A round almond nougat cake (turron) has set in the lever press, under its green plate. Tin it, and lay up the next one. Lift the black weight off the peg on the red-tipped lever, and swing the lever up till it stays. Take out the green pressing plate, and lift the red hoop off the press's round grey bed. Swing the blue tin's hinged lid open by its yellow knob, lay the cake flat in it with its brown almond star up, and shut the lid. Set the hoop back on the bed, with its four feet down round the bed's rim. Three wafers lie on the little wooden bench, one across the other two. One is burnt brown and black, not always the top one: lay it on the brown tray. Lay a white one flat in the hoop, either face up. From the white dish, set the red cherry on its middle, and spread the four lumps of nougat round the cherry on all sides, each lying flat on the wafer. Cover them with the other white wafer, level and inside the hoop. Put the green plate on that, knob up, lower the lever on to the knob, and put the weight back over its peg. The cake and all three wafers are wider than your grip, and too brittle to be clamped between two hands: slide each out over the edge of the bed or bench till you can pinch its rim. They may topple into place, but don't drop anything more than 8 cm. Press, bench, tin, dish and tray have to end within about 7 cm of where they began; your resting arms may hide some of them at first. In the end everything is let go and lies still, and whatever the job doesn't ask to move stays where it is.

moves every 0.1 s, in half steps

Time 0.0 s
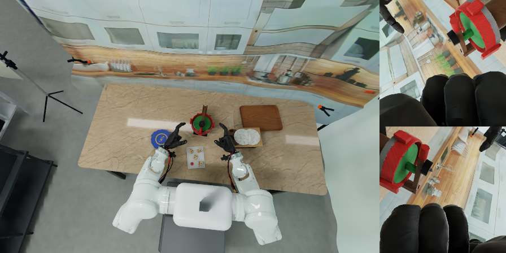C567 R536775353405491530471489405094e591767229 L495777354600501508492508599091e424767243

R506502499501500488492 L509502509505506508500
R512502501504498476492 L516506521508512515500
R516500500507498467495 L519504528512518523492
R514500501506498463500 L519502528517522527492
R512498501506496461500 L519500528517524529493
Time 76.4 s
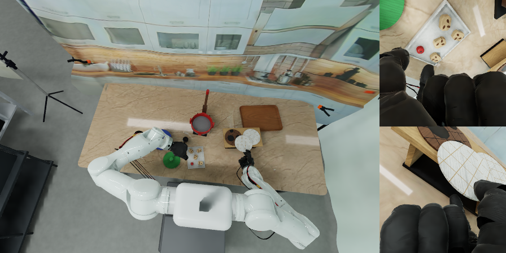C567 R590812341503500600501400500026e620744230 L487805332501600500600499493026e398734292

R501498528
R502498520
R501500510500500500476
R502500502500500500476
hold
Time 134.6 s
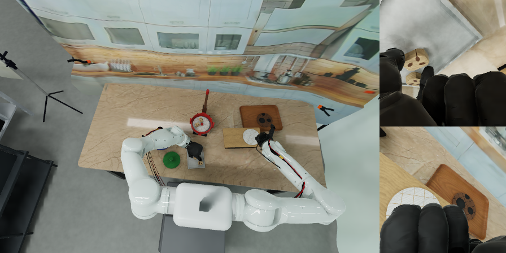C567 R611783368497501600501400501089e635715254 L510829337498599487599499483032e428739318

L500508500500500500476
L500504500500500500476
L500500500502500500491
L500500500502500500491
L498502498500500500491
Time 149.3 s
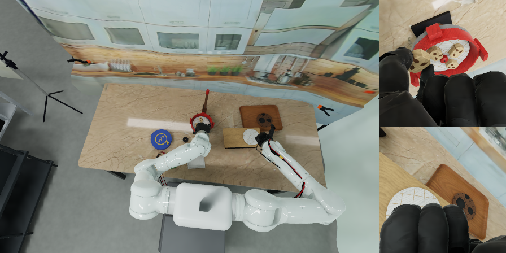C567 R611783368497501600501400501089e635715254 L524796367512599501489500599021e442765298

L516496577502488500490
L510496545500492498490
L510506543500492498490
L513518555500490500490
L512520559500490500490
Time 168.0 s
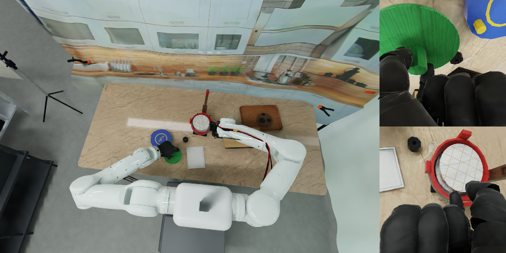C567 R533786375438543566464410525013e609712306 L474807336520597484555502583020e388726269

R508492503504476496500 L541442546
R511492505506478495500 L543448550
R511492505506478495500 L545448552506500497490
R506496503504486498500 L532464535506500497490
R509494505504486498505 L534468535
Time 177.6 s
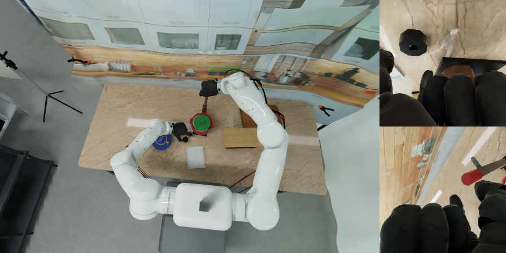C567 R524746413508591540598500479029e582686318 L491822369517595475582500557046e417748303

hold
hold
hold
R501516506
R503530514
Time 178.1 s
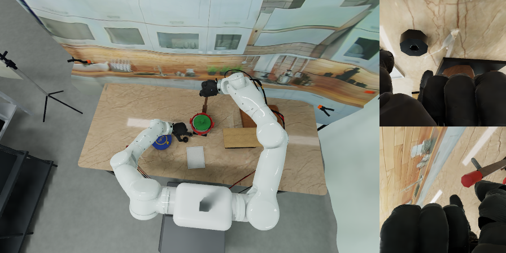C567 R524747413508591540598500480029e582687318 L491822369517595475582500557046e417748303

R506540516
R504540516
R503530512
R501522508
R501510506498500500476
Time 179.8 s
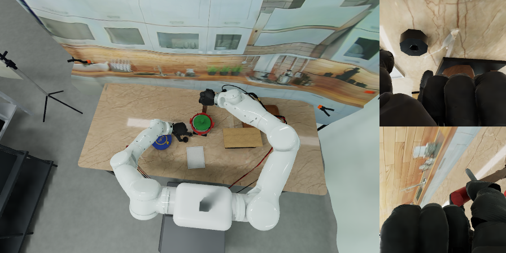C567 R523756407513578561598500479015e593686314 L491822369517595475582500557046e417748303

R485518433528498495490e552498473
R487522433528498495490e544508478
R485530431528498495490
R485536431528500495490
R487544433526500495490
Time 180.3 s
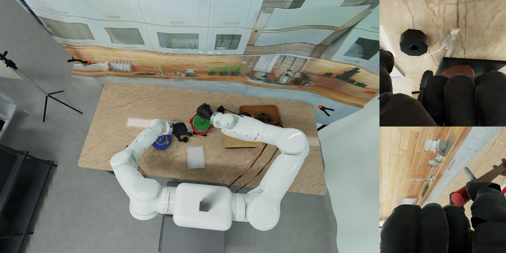C567 R520762392517557581598501479015e600687310 L491822369517595475582500557047e417748303

R487552433524498496490
R491542453514498497490
R492548455510500497490
R492556457516500496490
R492560455512500495490
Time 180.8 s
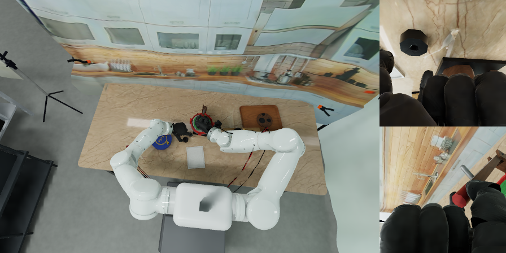C567 R518772381518541590598502480015e598694313 L491822369517595475582500557047e417748303

R494568458510500495490e487556515
R495568464512500497490e485564513
R497568468508500497490
R498558478
R500548484502502500490
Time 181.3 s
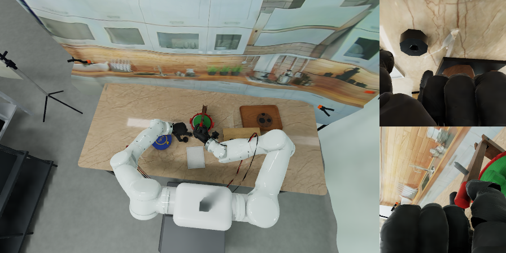C567 R516786374518532593598501480015e594705316 L491822369517595475582500557047e417748303

R501538490504502500490
R501534492
R502520496
R502516498
R502516498
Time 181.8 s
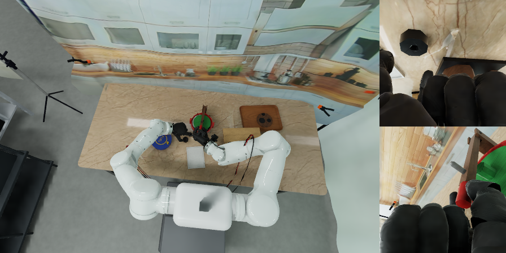C567 R516791373519531593598501480015e592710317 L491822369517595475582500557047e417748303

R502516498502500500490
R502516498
R504518498
R502518498
R502512500
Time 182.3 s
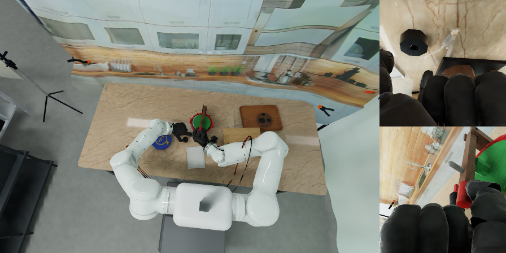C567 R516795372518530594598501480014e591713317 L491822369517595475582500557047e417748303

R504506500
R504502500
R504502500
R502504500
R502504500
R504502500
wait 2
R502502500500500498522 L500516500
R502502500500500498522 L500532500500498500500
R502502500500500500514 L502542498
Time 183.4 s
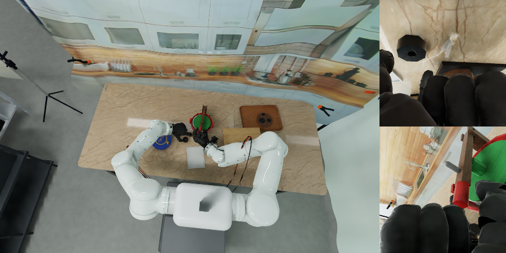C567 R517796372519530593598500480030e591713317 L491825370517596476582500557047e418749304

R496496500 L502544496
R494490476 L502534496
R489482453 L502524496
R502478438496500500511 L502512496500500500475
R522474438492500501511 L502508496500500500475
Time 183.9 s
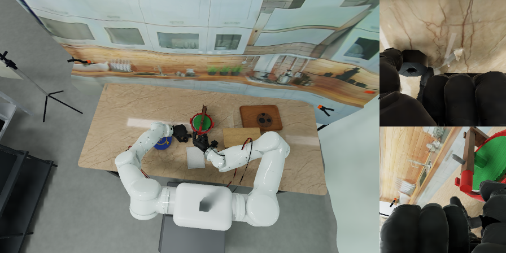C567 R517792363519532593598501480038e593711316 L491831370517596476582500558035e421751305

R525476451494500501505 L502504498498500500491e499492508
R543478472494500501514 L500506496498500500491e499492508
R561478482492500503514 L496506498500502502491
R573476487492500503506e574462453 L496504498
R548484493e551478465 L498504498
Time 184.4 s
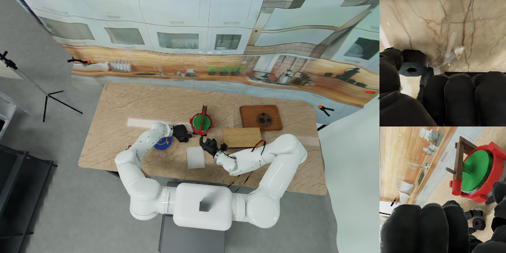C567 R529787356518538591598501480053e606703309 L492831370518595476582499557035e421750305

R546488498496502500512 L498494498
R544488496494500501512 L498484498
R548486499494502501506 L500478498
R538486500 L504476502
R530488499498500502500 L504478504
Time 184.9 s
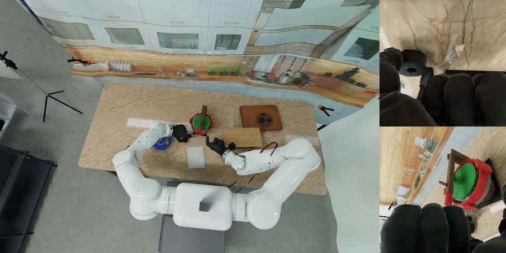C567 R539785355518542589598500480065e614698302 L491828369516595475582501557034e419749305

R518492498e522494478 L504484504
R516494500498500500506 L506480503
R514496501498500500505 L506478503e491484507
R514494501 L507476505e489482507
R514494499498500500500 L503478506
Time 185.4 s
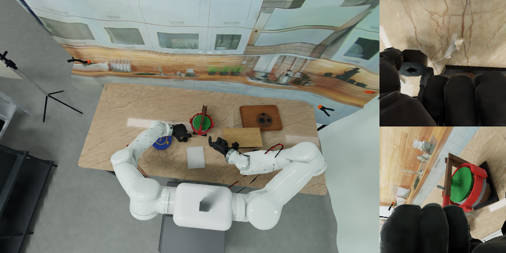C567 R543784355518544588598500480069e617696298 L491826369516595475582501558034e417747305

R514494499 L505478506
R514494501 L504478504
R508496499 L506482503
L507486505
L507490505
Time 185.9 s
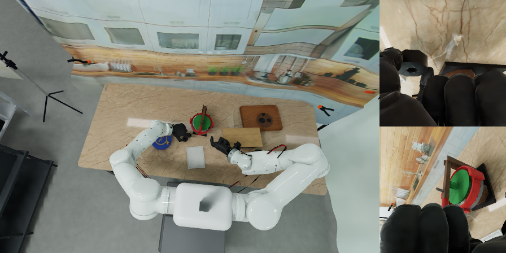C567 R546783355518544588598500480069e619695296 L491824368516595475582501557034e416746305

L505490506
L505490506
L504492504
L502496502
hold
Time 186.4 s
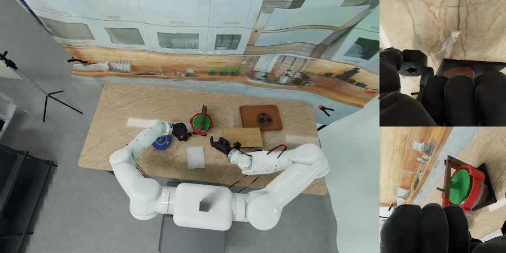C567 R545783355518544588598500480069e619694295 L491823369517595475582500557034e416745305

hold
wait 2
R518496498496500502505 L502478500
R536492497494500503505 L502456500
R542490500496502500506 L505436506498500500490
R538490500 L507428509
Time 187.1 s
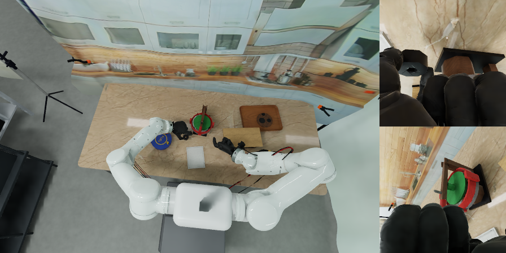C567 R551782354517547587598501481075e623692290 L492814369517595473582501558034e413743305

R532490501498502500500 L509428511500502502490
R532490499 L511428511500502502490
R532490499496502500500 L517428514498502500490
R532492499 L520426516
R532490501498502500508 L528430521500502500490
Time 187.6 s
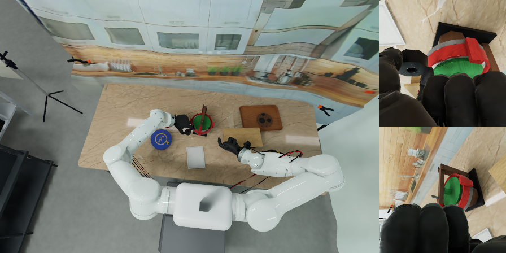C567 R558780353517550585598501480076e626689283 L496798371516594471582503557034e411738307

R532490501496502500508e518496458 L534432523498502500490e513470531
R534490501e518498456 L537434525e517468534
R536490502498502500500 L539442528500502502490
R536492501496500500500 L547450530
R534490503 L551454529498502502490
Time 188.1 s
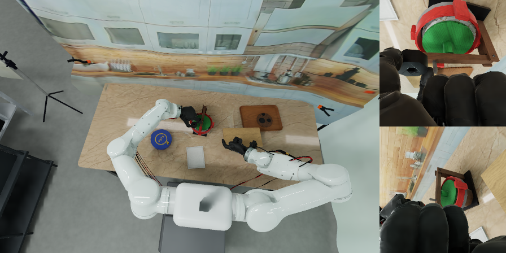C567 R566778352516553583598501481084e630687273 L506782377516593468583505556034e418732316

R524492504 L534470519
R522494502498502500506 L532486519
R522494500496502500506 L534496519
R524494504 L538496518498502500490
R520494502 L532496515
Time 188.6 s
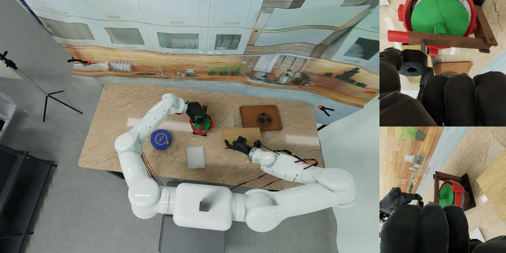C567 R570777352516555582598501480089e630686269 L514779382515593467583506555034e425730321

R516496502 L523498514
R512498503 L515498509e515484513
R512498501498500500500 L511506505e511486511
R516496500 L507512505498500502490
R518494502 L507514505
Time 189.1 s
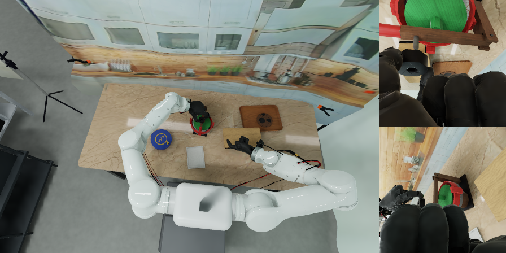C567 R573776351516556581598501480089e630684267 L517779384515593466583507555034e429729324

R518496502 L508512503
R518496500498502500500 L508512503
R512498501 L506510499
R506498503 L504508498
R504500502 L502506498
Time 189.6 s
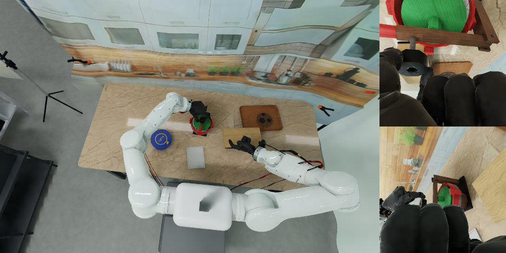C567 R576776351516557581598501479089e630683266 L518781385515593466583507555034e431729324

L502504498
L500504498
L500504498
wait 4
L500506500
L498512500
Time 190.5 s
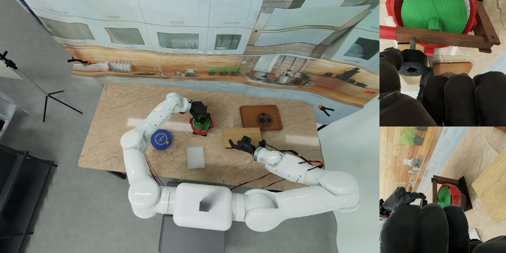C567 R576776351517556581598501479089e630683266 L518782385515593466583507555034e432730324

L498514498
L498510498
L498510498
L498512498
L500516498
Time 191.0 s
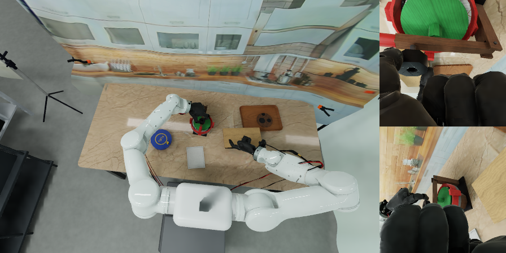C567 R576776351517556581598501479089e630683266 L518785384515593466583507555034e432731324

L500510498e496492502
L500510498e496490502
L500510500
L500512500
L500508500
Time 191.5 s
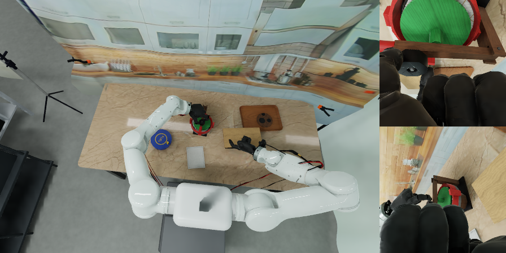C567 R576776351517556581598501479089e630683266 L518788384515593466583507555034e432730324

L500510500
L500510500
L500508498
hold
hold
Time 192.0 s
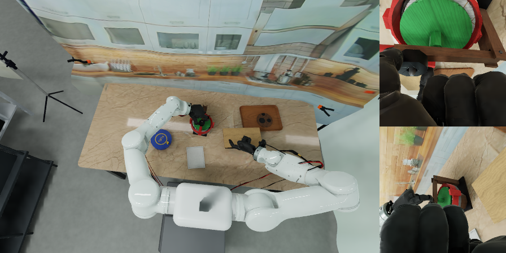C567 R576776351517556581598501479089e630683266 L518790384515593466583507555034e432731324

hold
L500500500500498500519
L500500500500498500519
L500500500500500500510
hold
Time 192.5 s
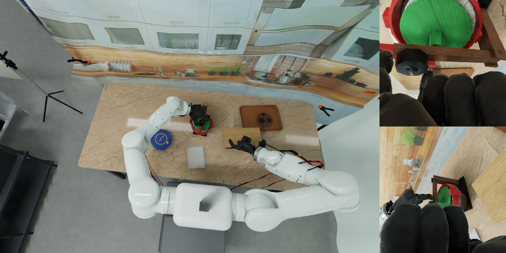C567 R576776351517556581598501479089e630683266 L518790384515593466583507555047e432731324

hold
hold
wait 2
L500476500
L500452500
L488432499502500500508
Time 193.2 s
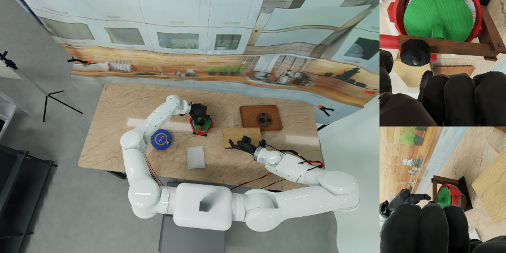C567 R576776351517556581598501479089e630683266 L518786383515593465583507555047e431730324

L476426496502500500508
L453444489502500500518
L438464482502500500515
L432478479502498502507
L431480477502498502515
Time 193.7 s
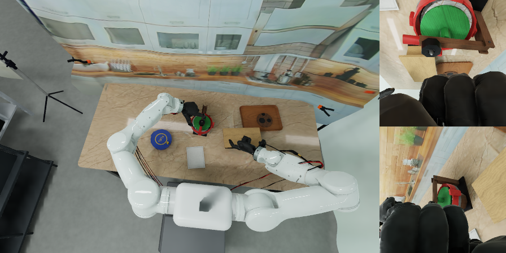C567 R576776351517556581598501479089e630683266 L508774379515593466583507555068e419724320

L431482475500500500515
L431486475500500500506
L440488478500498500508
L450488481500498500508
L460490484
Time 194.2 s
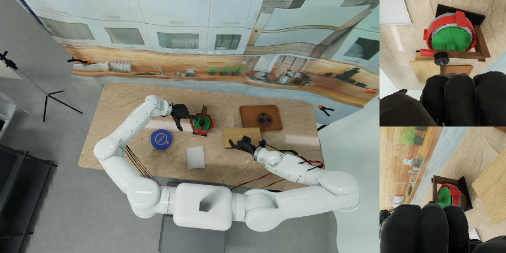C567 R576776351517556581598501479089e630683266 L492770373515593466583507555089e407721311

L469492487
L475494490
L483496494
L487494495
L487494493e491484495
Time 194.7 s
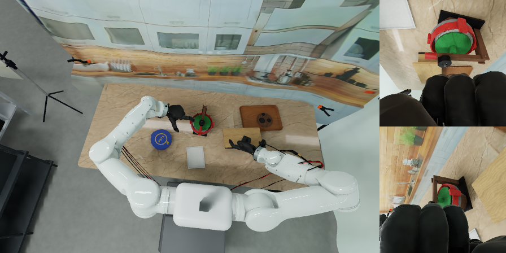C567 R576776351517556581598501479089e630683266 L487769371515593466583507555089e403720308

L485494495e489482493
L483494496
L485492495
L487496495
L494498499
